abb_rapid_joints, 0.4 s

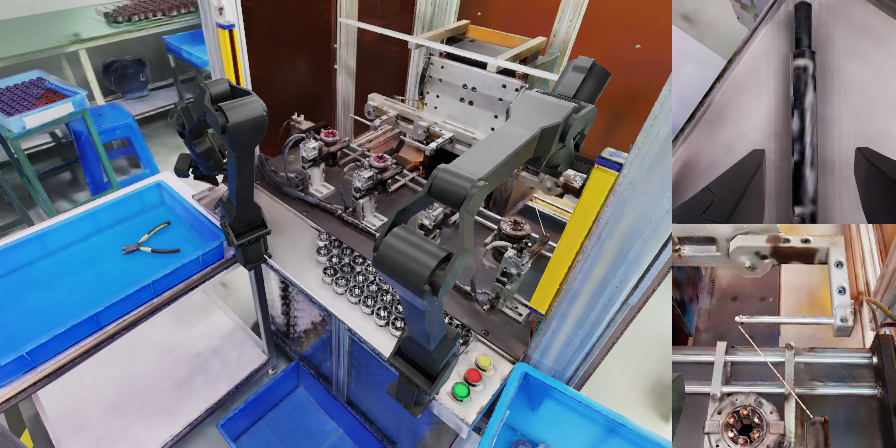R joints 0 70 74 -44 -1 -1, 355 -220 395, 76 2 -65, 2 -100 0, 86. L joints 81 73 38 -38 17 44, 85 457 167, 33 23 -92, 57 -82 0, 31. Camera -338 -377 785, 54 54 -65, 71 -71 0
T_ROB_R: MoveAbsJ [0.0,70.3,73.6,-43.9,-1.1,-0.6], vmax, fine, tool0;
T_ROB_R: g_MoveTo 86.0;
T_ROB_L: MoveAbsJ [81.3,73.4,37.9,-37.9,16.8,43.8], vmax, fine, tool0;
T_ROB_L: g_MoveTo 30.8;

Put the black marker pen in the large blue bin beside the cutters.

T_ROB_L: MoveAbsJ [81.2,76.0,34.9,-32.6,16.8,43.8], vmax, fine, tool0;
T_ROB_L: g_MoveTo 32.0;
